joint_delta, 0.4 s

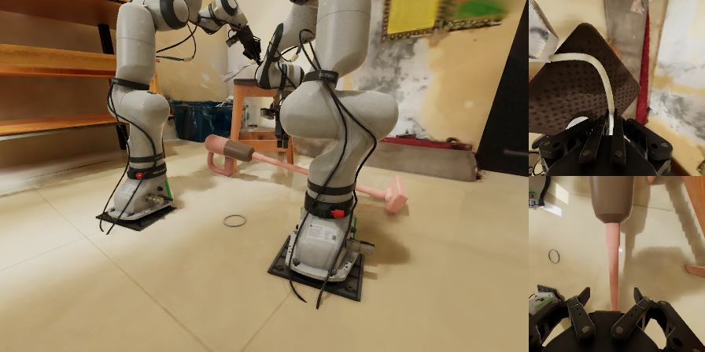R joints 16 10 17 -123 2 118 -62, 404 -45 167, -25 -7 -97, 97 4 -25, 89. L joints -11 10 10 -79 -24 111 -70, 701 208 552, 39 -37 -84, 85 -22 49, 12. Camera -586 -405 415, 86 39 -34, 41 -91 0

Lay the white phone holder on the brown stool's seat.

R500499499500499495499500 L498494499475503516511488
